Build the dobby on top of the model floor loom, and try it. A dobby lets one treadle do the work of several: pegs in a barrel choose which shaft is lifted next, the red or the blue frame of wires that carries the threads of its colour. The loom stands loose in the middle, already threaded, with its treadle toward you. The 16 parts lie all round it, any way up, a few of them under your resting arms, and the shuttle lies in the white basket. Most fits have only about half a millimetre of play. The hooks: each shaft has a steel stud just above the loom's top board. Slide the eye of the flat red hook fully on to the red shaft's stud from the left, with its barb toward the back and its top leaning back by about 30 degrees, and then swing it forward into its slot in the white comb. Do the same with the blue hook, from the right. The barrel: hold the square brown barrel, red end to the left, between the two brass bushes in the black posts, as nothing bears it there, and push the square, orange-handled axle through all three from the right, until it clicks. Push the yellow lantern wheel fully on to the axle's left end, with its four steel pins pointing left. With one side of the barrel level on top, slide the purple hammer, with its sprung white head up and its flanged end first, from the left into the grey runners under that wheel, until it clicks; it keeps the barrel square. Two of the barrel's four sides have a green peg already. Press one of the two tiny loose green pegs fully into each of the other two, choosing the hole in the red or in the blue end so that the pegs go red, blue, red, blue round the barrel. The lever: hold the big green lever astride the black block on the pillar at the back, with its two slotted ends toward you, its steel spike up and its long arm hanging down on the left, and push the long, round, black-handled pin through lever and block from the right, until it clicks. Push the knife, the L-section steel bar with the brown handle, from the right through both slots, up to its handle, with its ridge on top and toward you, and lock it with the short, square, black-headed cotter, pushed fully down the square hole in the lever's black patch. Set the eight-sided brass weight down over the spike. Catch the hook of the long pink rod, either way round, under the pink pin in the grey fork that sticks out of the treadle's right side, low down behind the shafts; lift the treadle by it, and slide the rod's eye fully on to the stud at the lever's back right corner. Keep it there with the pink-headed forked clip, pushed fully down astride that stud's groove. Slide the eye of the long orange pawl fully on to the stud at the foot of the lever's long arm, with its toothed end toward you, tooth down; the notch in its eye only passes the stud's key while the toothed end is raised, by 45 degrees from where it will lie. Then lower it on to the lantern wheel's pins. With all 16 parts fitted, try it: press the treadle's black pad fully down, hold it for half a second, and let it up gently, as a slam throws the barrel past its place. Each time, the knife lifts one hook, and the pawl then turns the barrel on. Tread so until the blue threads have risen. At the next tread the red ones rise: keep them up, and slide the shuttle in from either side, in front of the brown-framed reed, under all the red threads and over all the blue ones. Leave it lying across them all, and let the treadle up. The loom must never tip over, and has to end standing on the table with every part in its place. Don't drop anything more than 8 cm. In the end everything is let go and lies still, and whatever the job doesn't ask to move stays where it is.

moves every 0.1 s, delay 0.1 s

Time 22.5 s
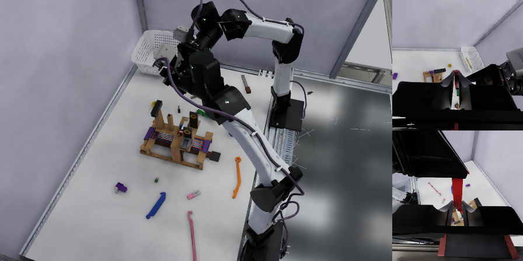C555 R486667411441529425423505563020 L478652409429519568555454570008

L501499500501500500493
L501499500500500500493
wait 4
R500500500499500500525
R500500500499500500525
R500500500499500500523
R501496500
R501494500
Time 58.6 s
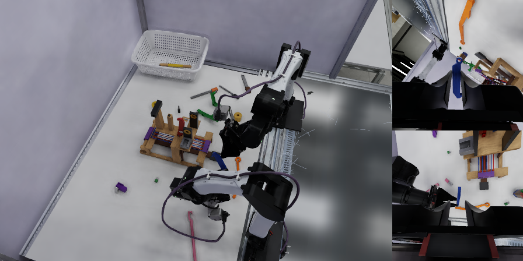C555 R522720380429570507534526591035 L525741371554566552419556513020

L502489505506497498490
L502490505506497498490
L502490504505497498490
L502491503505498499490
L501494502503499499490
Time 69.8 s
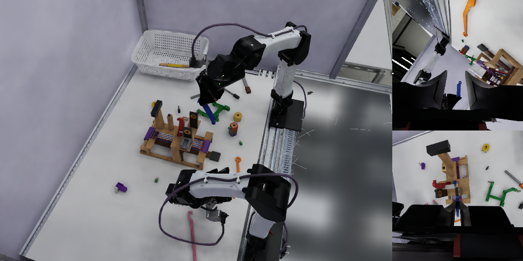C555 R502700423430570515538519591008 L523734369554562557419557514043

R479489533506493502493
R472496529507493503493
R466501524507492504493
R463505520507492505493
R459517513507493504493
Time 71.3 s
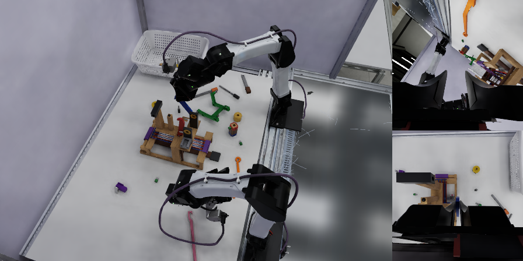C555 R480713436429567522529500596008 L523734369554562557419557514043

R482497481500501506493
R484498485500501505493
R485499487500502504493
R487501487500501503493
R487501485499501503493
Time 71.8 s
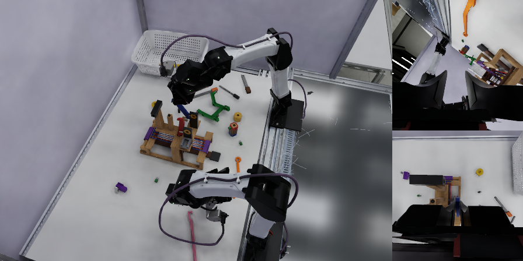C555 R477712431427565521528500596008 L523734369554562557419557514043

R489504484
R491504486
R492505489
R493505492
R493505494
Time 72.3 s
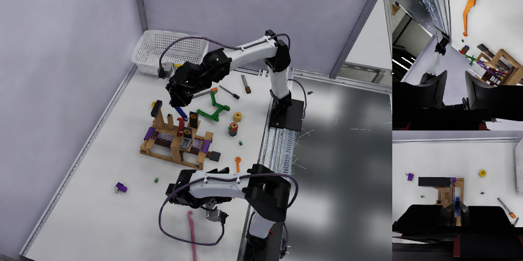C555 R476712428426564521528501596008 L523734369554562557419557514043

R493504494
R493505494
R494505495
R496503496
R497499498
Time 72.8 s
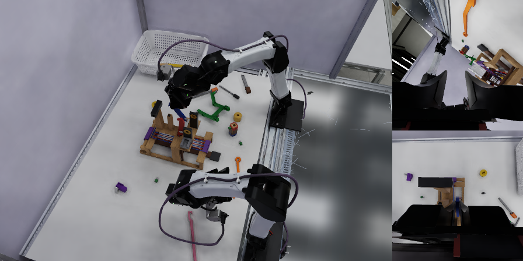C555 R475714427427565522529500596008 L523734369554562557419557514043

R497496499
R497496499
R497496499
R498497499
R499498499
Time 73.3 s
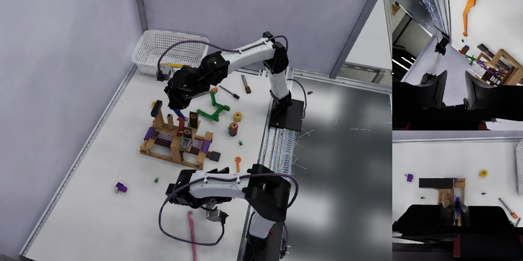C555 R474713427426564522529501596008 L523734369554562557419557514043

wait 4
R500500499
R500500498
R500500497
R500500498
R500502499
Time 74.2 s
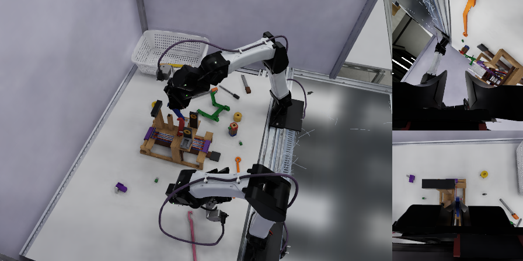C555 R474712426426563521529502596008 L523734369554562557419557514043

R501503500
R501505501
R501505501
R501505501
R501505501
R501504501
R501503501
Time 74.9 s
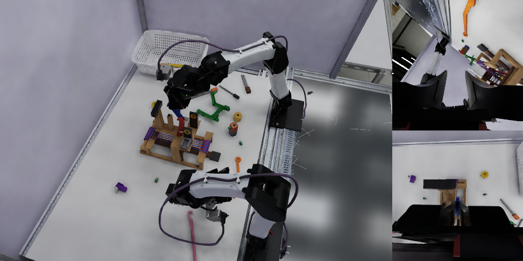C555 R474712426425563521529502596008 L523734369554562557419557514043

R501502501
R501502501
R501502501
R501502501
R501501501
R501501501
R501501501
R501501501
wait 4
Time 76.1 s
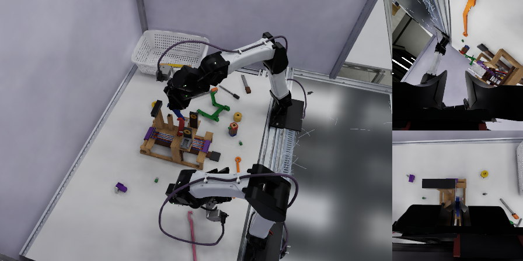C555 R474713426426564522529501596008 L523734369554562557419557514043

hold
hold
R500500499
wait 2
R500500498
R499500498
R499499497
R499499497
R500497496
R500496496
R499495496
R499495497
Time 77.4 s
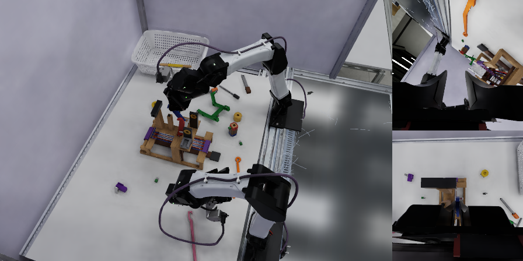C555 R474714426427564522529500596008 L523734369554562557419557514043

R499496497
R499496497
R499496496
R499496496
R499497496
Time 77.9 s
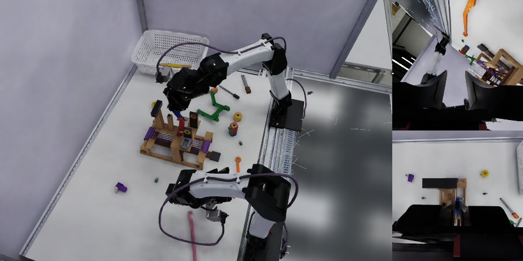C555 R474713425426564522529500596008 L523734369554562557419557514043

R499499497
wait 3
R499499498
R499499497
R499499497
R499499497
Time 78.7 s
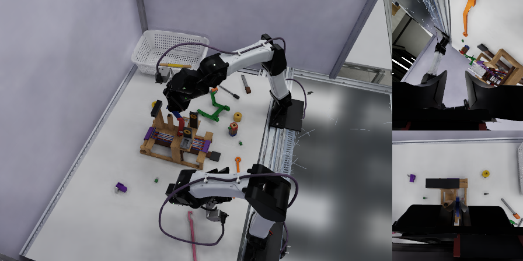C555 R473713424426564522529501596008 L523734369554562557419557514043

R499499497
R499499497
R499499497
R499499498
R499499498
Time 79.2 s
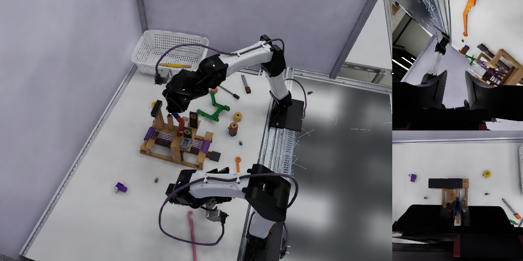C555 R473713423426564522529501596008 L523734369554562557419557514043

hold
hold
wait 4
R502499498500500503493
R504498498501500506493
R505497497502500508493
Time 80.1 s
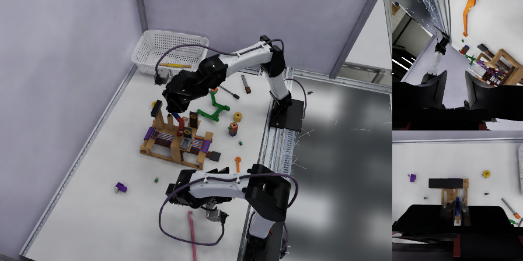C555 R473713423426563523529500596008 L523734369554562557419557514043

R506496497501500509493
R506496497501499509493
R507496497501499509493
R507497497502498510493
R507496497502498509493
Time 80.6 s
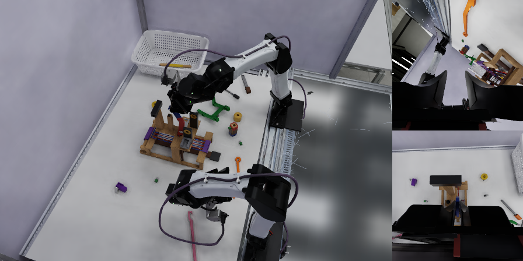C555 R475712422421555526531500595008 L523734369554562557419557514043

R507496497502497509493
R506497497502497509493
R506497497502497508493
R505498497502498507493
R504498498501498505493
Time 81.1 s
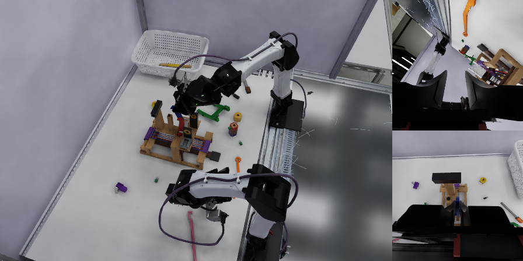C555 R477711422415546528531500595008 L523734369554562557419557514043

R504499498501498505493
R504499499500497505493
R504499499500497505493
R504499498500497505493
R504499498501498505493
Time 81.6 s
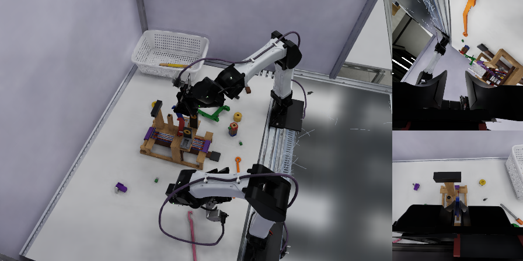C555 R479710421413541528531500595008 L523734369554562557419557514043

R504499498501498505493
R504499498501498505493
R504499499500498505493
R504499499500498505493
R504499499500498505493
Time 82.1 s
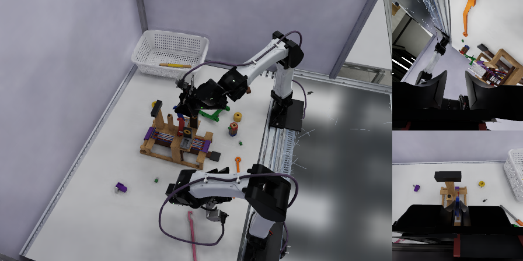C555 R480710421411536529531499595008 L523734369554562557419557514043

R504499499500497505493
R505499498501497506493
R507499498501497508493
R508499498502498509493
R508499498502498510493
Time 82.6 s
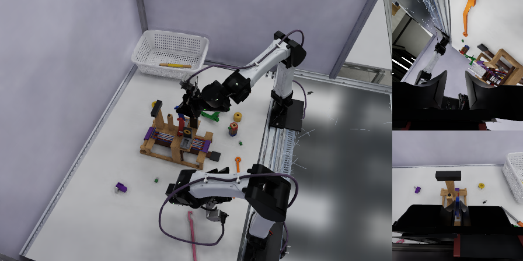C555 R481709420409529530531500595008 L523734369554562557419557514043

R508500497503497510493
R508500497503497510493
R508500497503497509493
R508500497503497509493
R508500498503497509493
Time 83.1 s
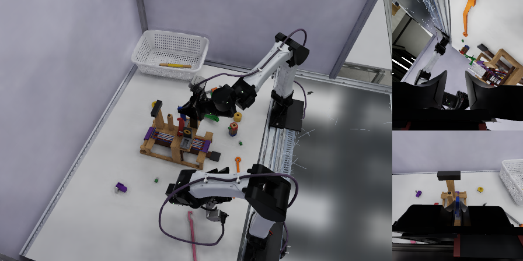C555 R484709419407517531532500595008 L523734369554562557419557514043

R508500498503497510493
R506500499502497507493
R504500499501497504493
R502500500501496502493
R501500500501497501493
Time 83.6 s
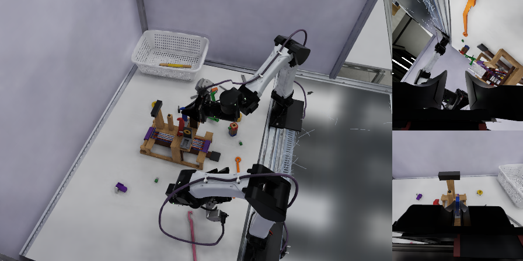C555 R486709419406509532532501595008 L523734369554562557419557514043

R501500500501497501493
R501500500500497501525
R501500500500497501525
R501500501500497500522
R501499503
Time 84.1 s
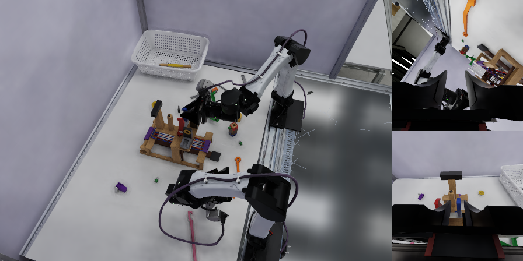C555 R486709418405508529530502596031 L523734369554562557419557514043

R501498504
R501498504
R501501503
R501503503
R501504502
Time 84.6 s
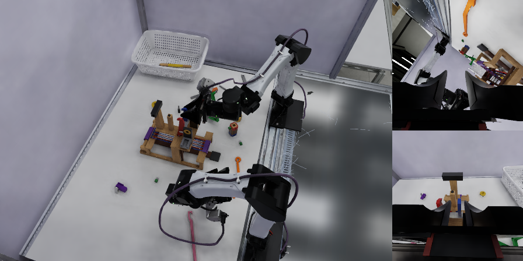C555 R487708418404507527528503596031 L523734369554562557419557514043

R505499500
R509494499
R512488499
R514483498
R511486496
R506491497
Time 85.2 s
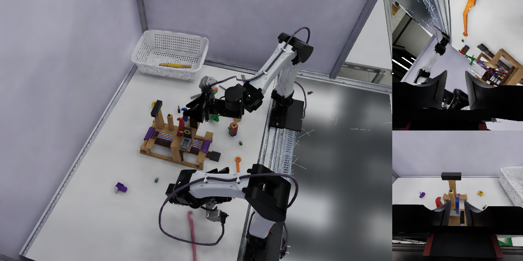C555 R489706418404508527527500596031 L523734369554562557419557514043

R502494498
R500494498
R500493498
R500493497498502502500
R500493497
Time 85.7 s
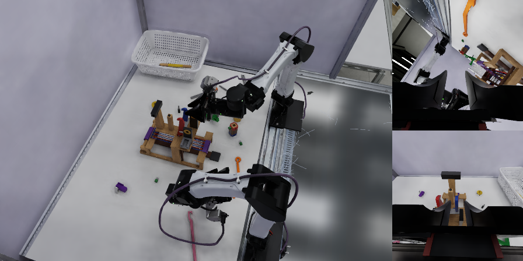C555 R491706418404509528528499596031 L523734369554562557419557514043

R500495497
R499498498
hold
R499501499
R499502498
